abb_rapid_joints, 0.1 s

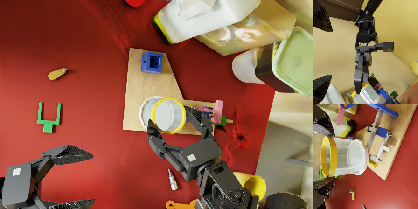R joints 61 -161 -37 -125 56 18 38, 448 44 152, 57 43 -70, -61 79 -1, 81. L joints 41 45 5 -115 -101 -1 62, 283 174 229, 44 -83 34, 76 14 -64, 88. Camera 366 336 868, 12 -35 -93, 28 -89 37
T_ROB_R: MoveAbsJ [61.1,-161.2,-36.8,-125.5,55.8,18.3,38.4], vmax, fine, tool0;
T_ROB_R: g_MoveTo 80.8;
T_ROB_L: MoveAbsJ [41.4,45.1,5.3,-115.3,-101.2,-1.2,62.0], vmax, fine, tool0;
T_ROB_L: g_MoveTo 88.4;

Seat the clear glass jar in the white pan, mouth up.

T_ROB_R: MoveAbsJ [62.1,-160.5,-37.7,-125.1,56.6,17.5,38.9], vmax, fine, tool0;
T_ROB_R: g_MoveTo 40.3;
T_ROB_L: g_MoveTo 88.6;
